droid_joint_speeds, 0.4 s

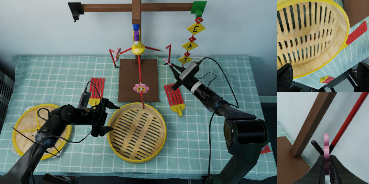R joints 1 110 -50 -43 -56 -8, 469 -149 182, 79 60 -11, 57 -66 50, 6. L joints -17 74 -48 -43 49 -58, 240 99 184, 21 -58 -79, 84 -31 45, 78. Camera 0 -10 949, 41 1 -91, 0 -100 -1

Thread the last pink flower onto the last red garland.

[-0.08, 0.04, -0.09, -0.17, -0.08, -0.58, 1.00, 0.00, 0.00, 0.00, 0.00, 0.00, 0.00, 0.21]
